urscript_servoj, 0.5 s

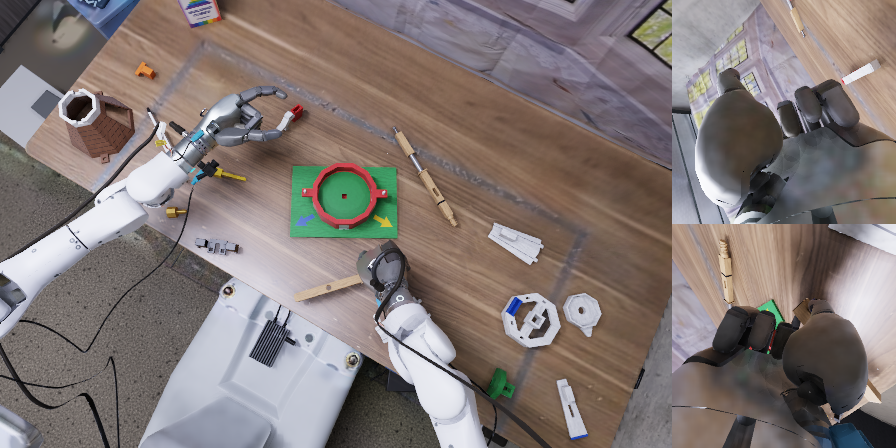R joints -41 -67 -40 -120 -57 18 26, 458 -168 40, 21 -23 -95, -71 -70 1, 21, tips -34 -151 235, -34 -182 238, -13 -152 139, 9 -147 136, 26 -157 126. L joints 54 37 22 -90 -26 -13 7, 609 155 180, 40 -91 -4, 88 40 -26, 80, tips -44 115 242, -46 210 240, -12 144 142, 9 141 144, 23 151 131. Camera 318 -134 956, 20 11 -97, 48 -88 0
servoj([-0.7110, -1.1778, -0.7014, -2.0900, -0.9896, 0.3214, 0.4507]) # right
rq_move(197) # right
set_thumb([-0.034, -0.151, 0.235]) # right
set_index([-0.034, -0.182, 0.238]) # right
set_middle([-0.013, -0.152, 0.139]) # right
set_ring([0.009, -0.147, 0.136]) # right
set_little([0.026, -0.157, 0.126]) # right
servoj([0.9491, 0.6526, 0.3906, -1.5641, -0.4565, -0.2272, 0.1177]) # left
rq_move(41) # left
set_thumb([-0.044, 0.115, 0.242]) # left
set_index([-0.046, 0.210, 0.240]) # left
set_middle([-0.012, 0.144, 0.142]) # left
set_ring([0.009, 0.141, 0.144]) # left
set_little([0.023, 0.151, 0.131]) # left

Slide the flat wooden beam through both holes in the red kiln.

servoj([-0.6125, -1.1598, -0.6812, -1.8794, -0.9167, 0.3998, 0.4321]) # right
rq_move(255) # right
servoj([0.8865, 0.6597, 0.5002, -1.6336, -0.2576, -0.0431, 0.2274]) # left
rq_move(116) # left
set_thumb([-0.039, 0.129, 0.241]) # left
set_index([-0.040, 0.192, 0.241]) # left
